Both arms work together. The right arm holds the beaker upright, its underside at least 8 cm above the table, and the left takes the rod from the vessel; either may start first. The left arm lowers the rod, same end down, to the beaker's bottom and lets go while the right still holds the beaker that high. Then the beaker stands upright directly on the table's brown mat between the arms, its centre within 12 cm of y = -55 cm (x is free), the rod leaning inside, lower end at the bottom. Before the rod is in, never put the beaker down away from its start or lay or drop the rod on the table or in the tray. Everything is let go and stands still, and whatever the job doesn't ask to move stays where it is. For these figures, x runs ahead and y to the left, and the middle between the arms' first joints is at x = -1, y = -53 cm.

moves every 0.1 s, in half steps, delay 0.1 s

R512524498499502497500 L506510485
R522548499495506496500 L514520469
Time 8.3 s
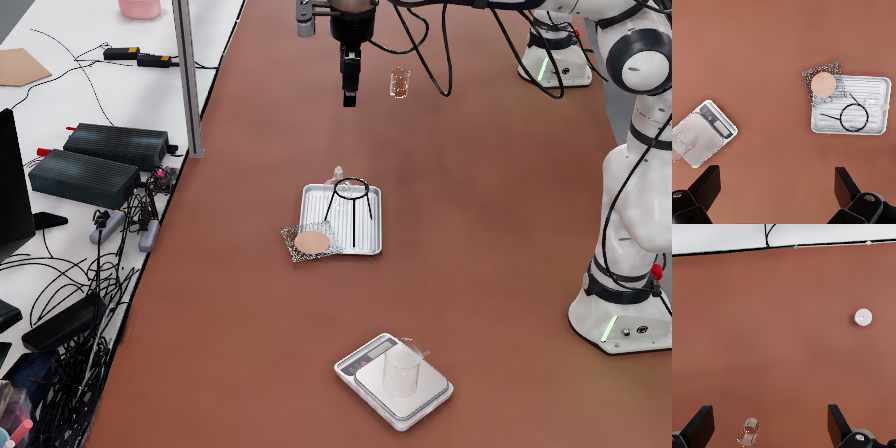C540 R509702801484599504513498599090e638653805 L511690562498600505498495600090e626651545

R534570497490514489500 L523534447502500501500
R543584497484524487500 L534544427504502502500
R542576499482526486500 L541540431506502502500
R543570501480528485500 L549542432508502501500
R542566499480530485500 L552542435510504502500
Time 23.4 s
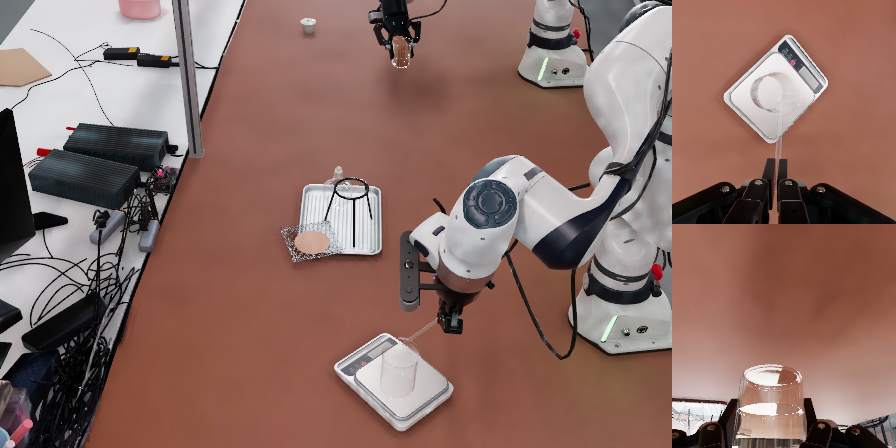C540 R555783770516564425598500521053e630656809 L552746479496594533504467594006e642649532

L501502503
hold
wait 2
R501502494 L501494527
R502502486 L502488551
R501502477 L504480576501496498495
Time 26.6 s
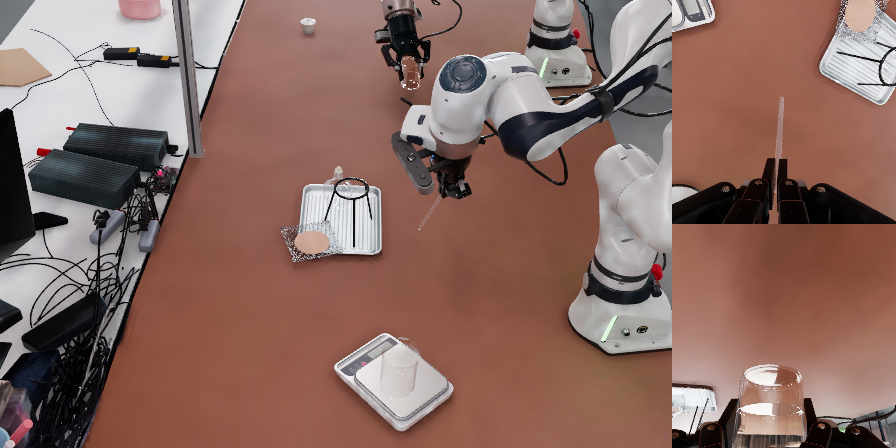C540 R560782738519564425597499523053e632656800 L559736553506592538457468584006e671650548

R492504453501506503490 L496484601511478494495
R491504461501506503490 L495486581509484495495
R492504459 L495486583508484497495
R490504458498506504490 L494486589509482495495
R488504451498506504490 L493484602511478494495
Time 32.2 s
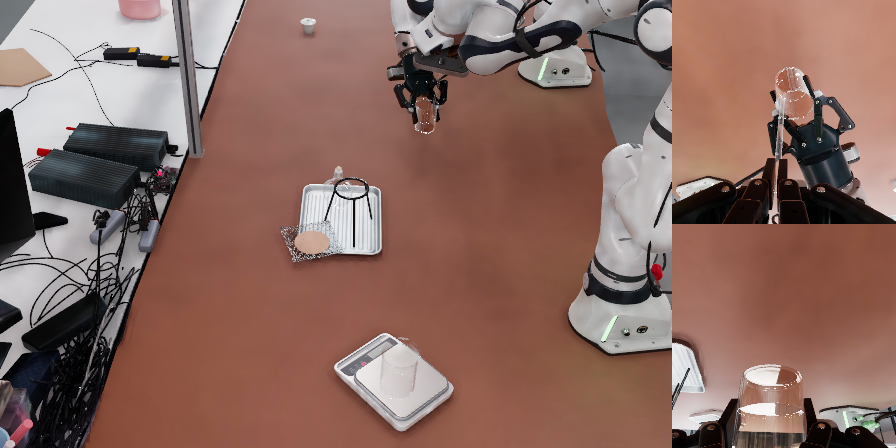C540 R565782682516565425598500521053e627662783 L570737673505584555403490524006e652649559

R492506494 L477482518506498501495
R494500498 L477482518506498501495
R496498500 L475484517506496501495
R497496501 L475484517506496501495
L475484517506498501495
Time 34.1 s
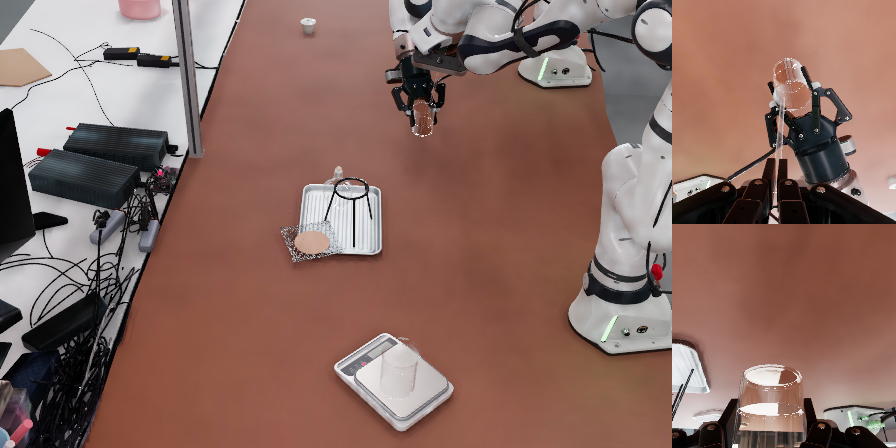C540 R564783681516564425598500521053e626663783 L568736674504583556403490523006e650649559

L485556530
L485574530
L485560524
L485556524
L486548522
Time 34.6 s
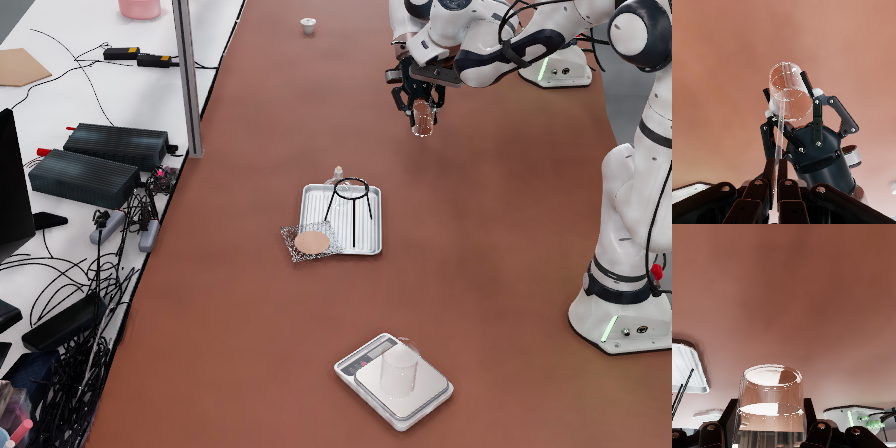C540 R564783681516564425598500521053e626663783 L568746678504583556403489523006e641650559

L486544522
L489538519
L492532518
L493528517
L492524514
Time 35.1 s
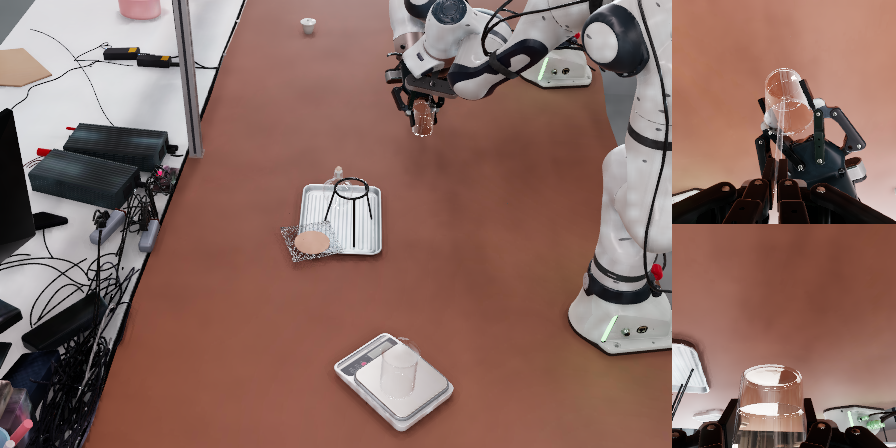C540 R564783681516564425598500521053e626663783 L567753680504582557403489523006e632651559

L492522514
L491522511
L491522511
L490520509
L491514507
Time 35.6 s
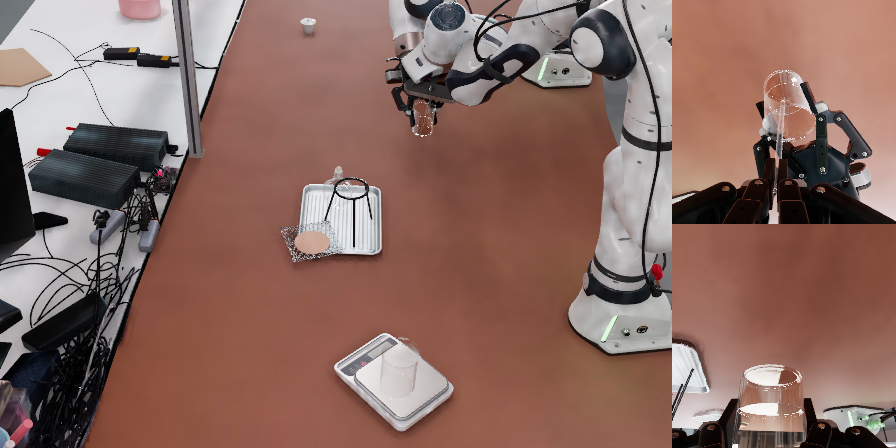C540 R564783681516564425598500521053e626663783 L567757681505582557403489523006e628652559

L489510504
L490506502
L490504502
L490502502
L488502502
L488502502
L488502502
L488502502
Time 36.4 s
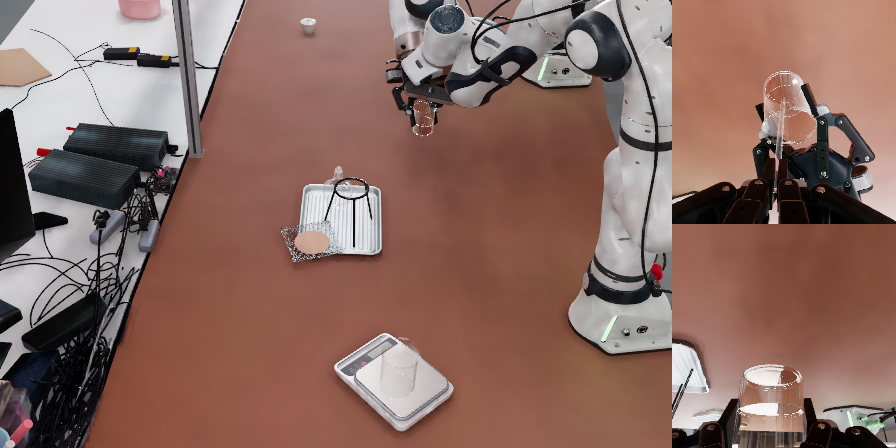C540 R564783681516564425598500521053e626663783 L567758682505582557403489523006e626653559

L490504502
L495502502
L497502503
hold
hold
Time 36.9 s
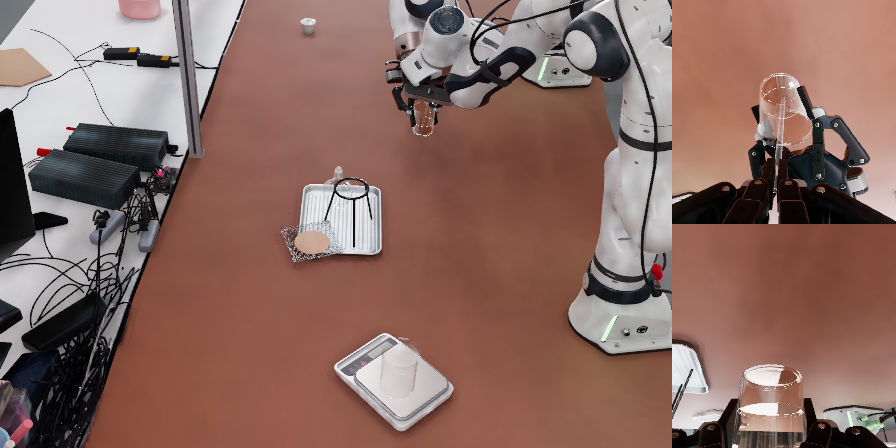C540 R564783682516564425598500521053e626663783 L566758682504582557403489522006e626653559

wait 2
L497498501501500498540
L497498501501500498540
L498498499501500498540
L499496502501500498540
L501496503500502500540
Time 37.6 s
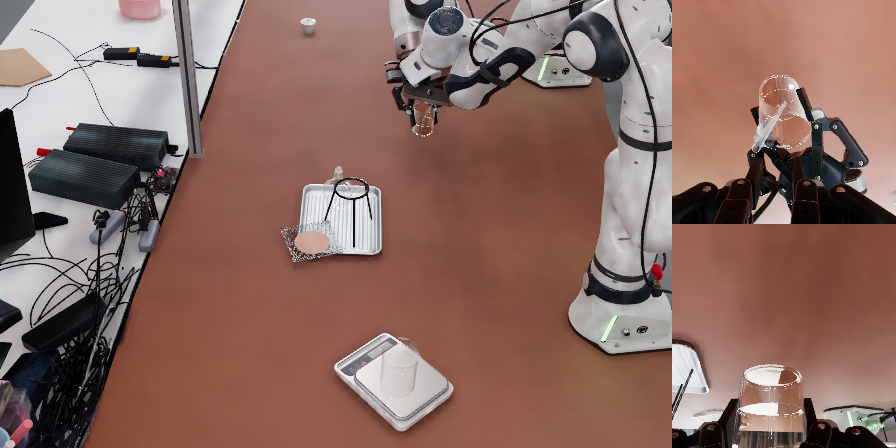C540 R564783682516564425598500521053e626663783 L565759682504582557403489522032e625653559

L501494503500502500540
L501476494500502500540
L501458483501500498534
L504434467501500498525
L506414450501500498515
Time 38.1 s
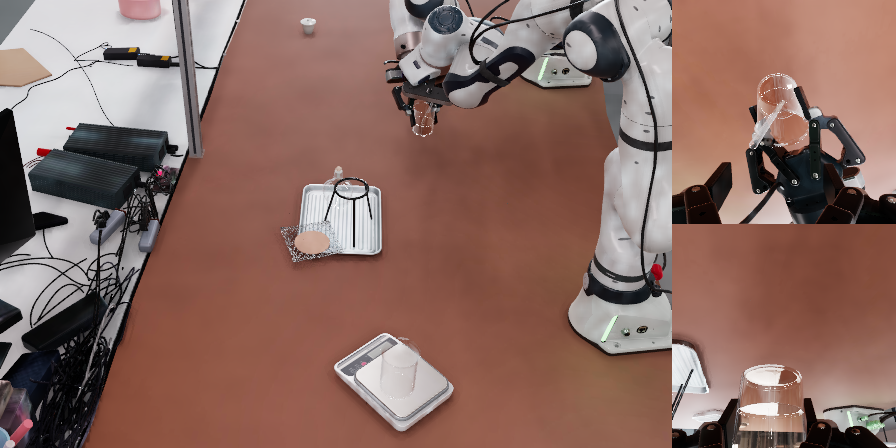C540 R564783682516564425598500521053e626663783 L565757681504582557403490521080e627653559

L511410444499502502506
L519410436
L523412432
L524422430
R501522498 L524434430
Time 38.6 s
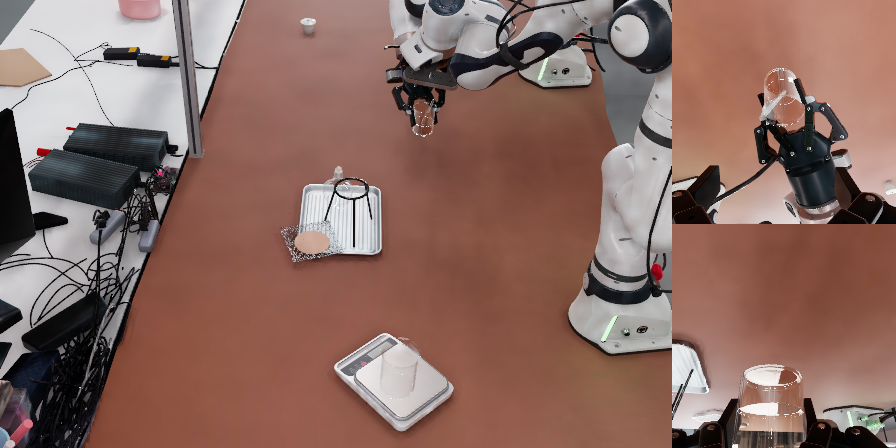C540 R564783682516564425598500521053e626663783 L564742674505582558403491521090e643649558

R501544498 L525442432
R501574498 L525462452
R500598500 L524478469
R496588498 L524492484
R489586495 L521498492504506500500
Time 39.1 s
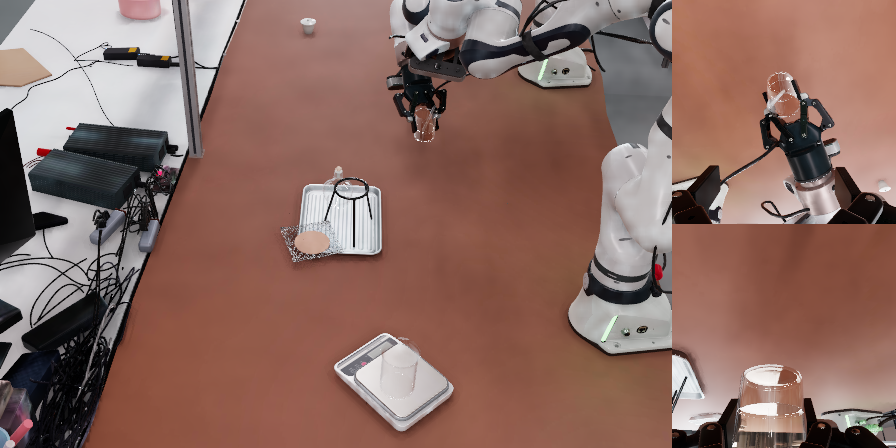C540 R566789682517563424598500521053e623665782 L565734665503583556403490520090e656649558

R483574493 L519500495504506500500
R482568492 L518498495504506500500
R482562492 L517496496504506500500
R483556493 L519496497504506500500
R483552493 L519496497504506500500
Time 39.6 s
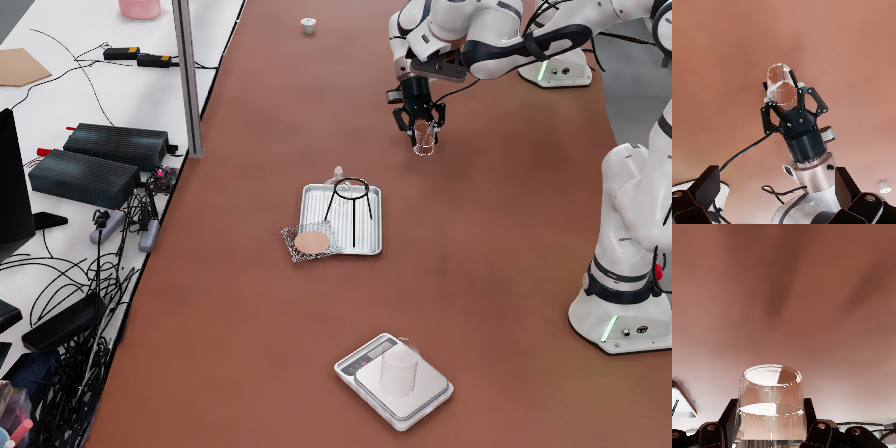C540 R566799682517563424598499522053e618670780 L565734664503583556403490520090e657649558

R485546494 L519496497504506500500
R485544494 L519496497504504500500
R487544494 L519496497504504500500
R487544494 L515496496
R487542494 L512496497
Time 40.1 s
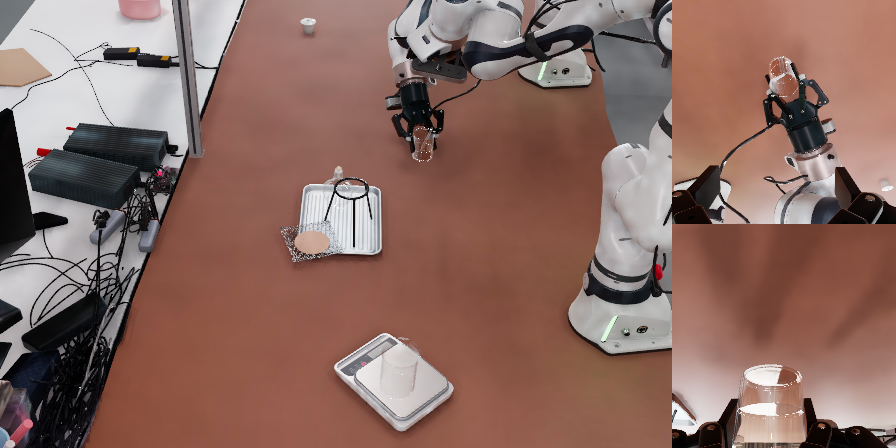C540 R566804682517563424598499522053e615673779 L566734665503582556403490521090e658649558

R487536494 L512496497
R489530495 L508496497
R489526495 L506498496
R489524495 L505498498
R489524495 L505498498
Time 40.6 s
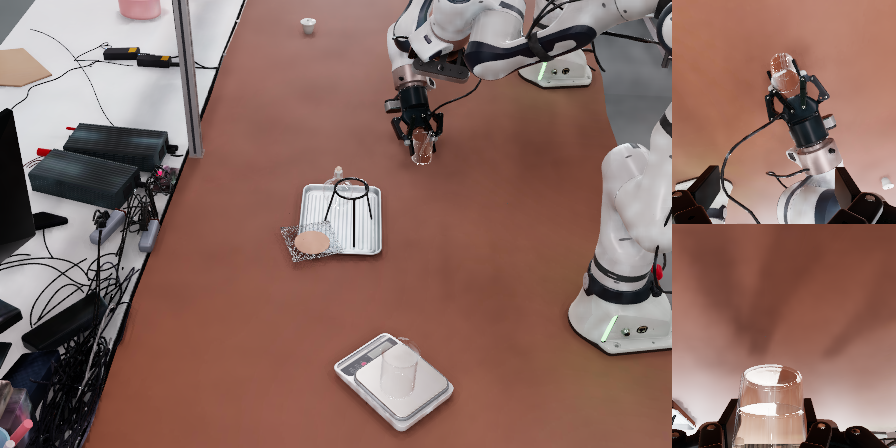C540 R566806682517563424598499521053e614675778 L567734664504582557403490521090e659649558

R491524496 L505498498
R491524496 L505498498
R491524496 L505498498
R491524496 L503500497
R491524496
R491524496
R493522497
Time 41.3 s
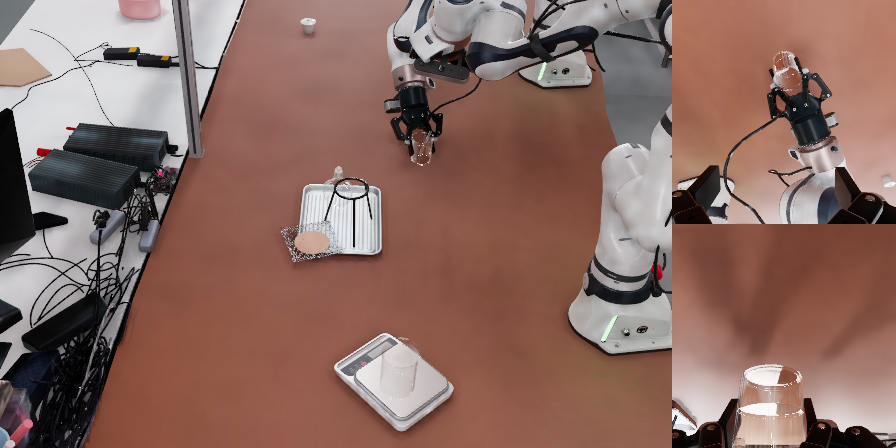C540 R565806682516563424598500521053e614675778 L568734664504582557403489522090e660649558

R495516496
R496510498
R498502499
hold
hold
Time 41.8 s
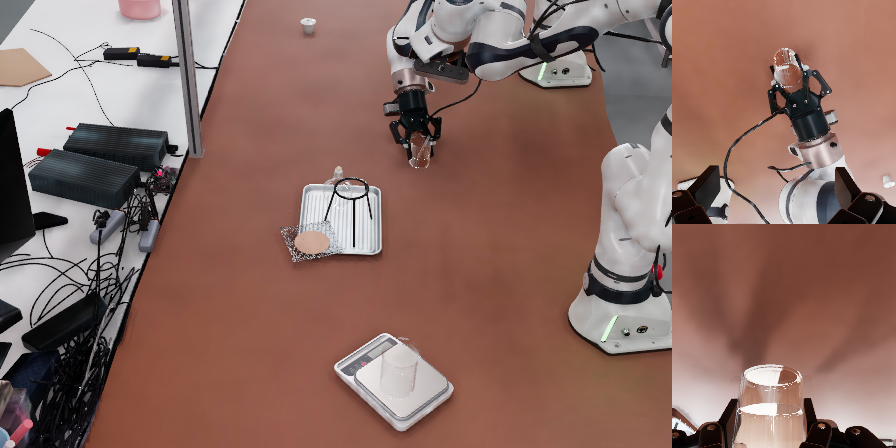C540 R564808681516564425598500521053e612677777 L568734664504582557403489522090e660649558

hold
R501500503500500500537
R501500503500500500537
R501500503500500500537
R501500503502500501528
R500500504503500499519
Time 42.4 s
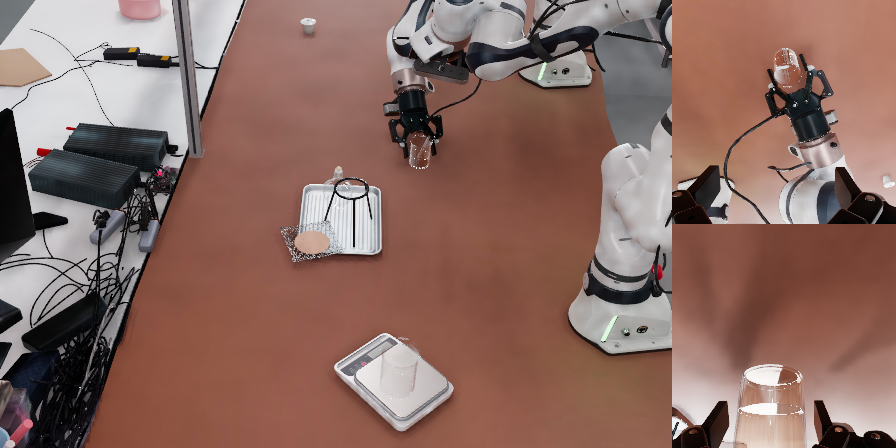C540 R564808681516564425598500521075e612677777 L568734664504582557403489522090e660649558

R501500503501500498509
R503500503
R503500503
R500490515
R497480527
R493462545
R492446564
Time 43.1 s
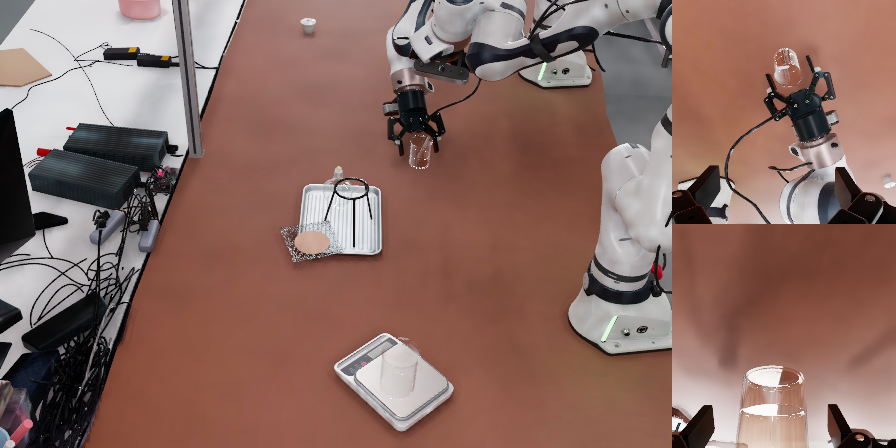C540 R563808682515564425598501520090e613676778 L568734664504582557403489522090e660649558

R494424585
R501410603
R511412601502496494500
R518418593502496494500
R528442567503496493500
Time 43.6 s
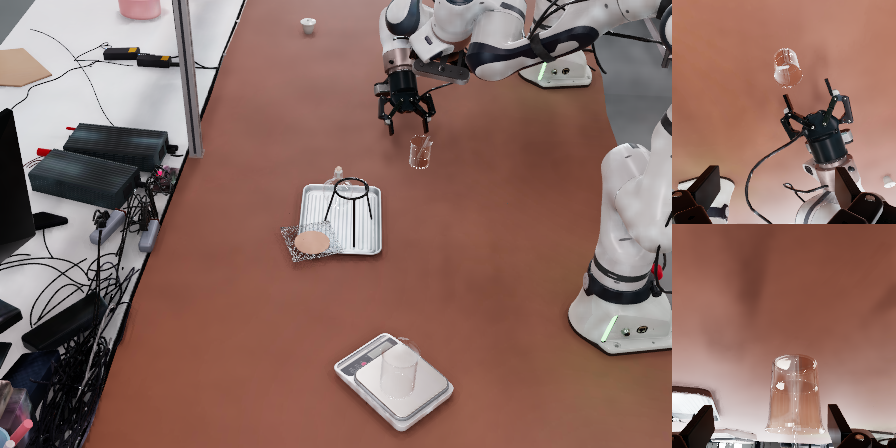C540 R556798693513564424598503519090e616670784 L568734664504582557403489522090e660649558

R533462545503496493500
R536478529504496491500
R534486521504496491500
R531488520504498491500
R529486519503498493500
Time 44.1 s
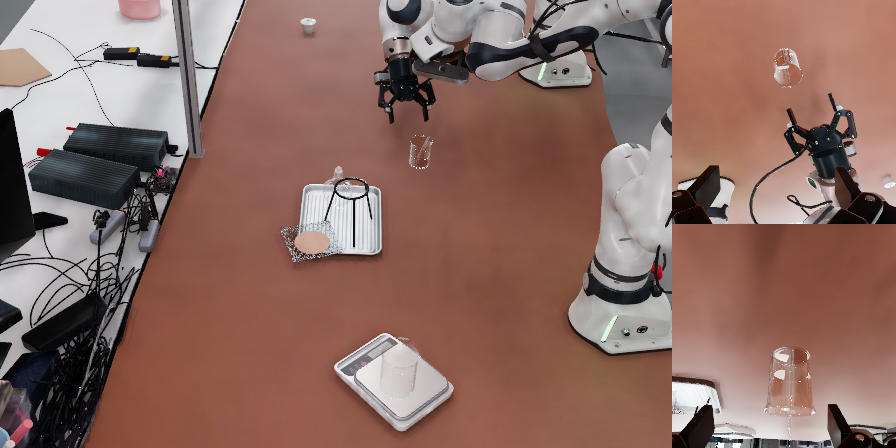C540 R557794698513564424598504520090e619666787 L568734664504582557403489522090e660649558

R527486518503498493500
R527484518503498493500
R525484517503498493500
R525484517503498493500
R525484517503498493500
R525484517503498493500
R525484517503498493500
R521484518502498494500
R515488515
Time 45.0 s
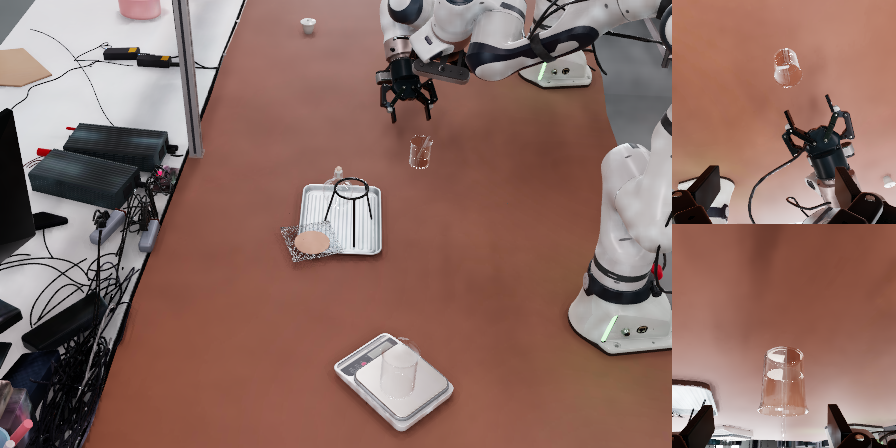C540 R559794699515564425598501520090e620666787 L568734664504582557403489522090e660649558

R509492510
R504498506
R503500503
hold
hold
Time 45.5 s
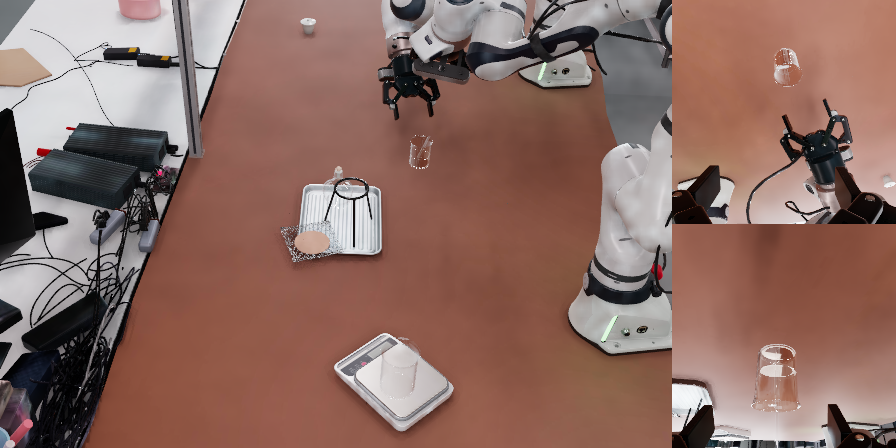C540 R560792700516565425598500521090e622664787 L568734664504582557403489522090e660649558

hold
hold
hold
hold
hold
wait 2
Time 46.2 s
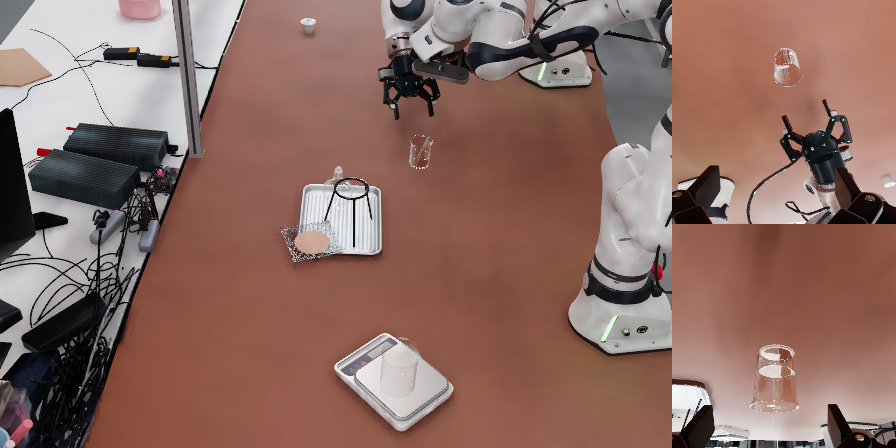C540 R560792700516564425598500521090e622664787 L568734664504582557403489522090e660649558

hold
hold
hold
hold
hold
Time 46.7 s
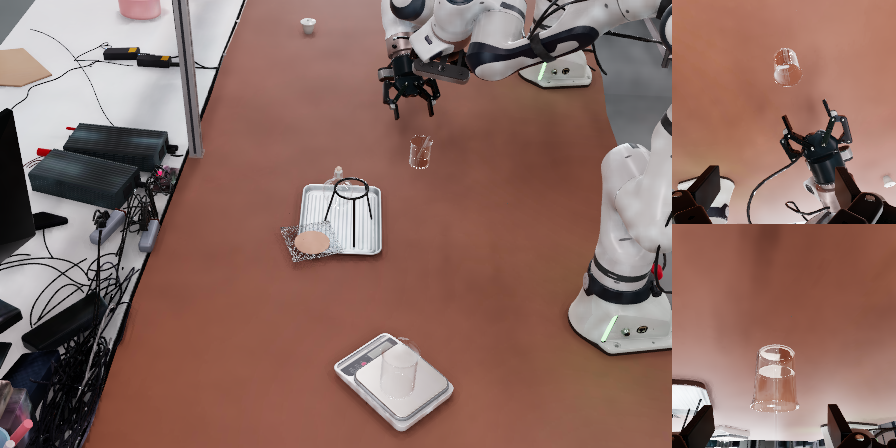C540 R560792700516564425598500521090e622664787 L568734664504582557403489522090e660649558

done
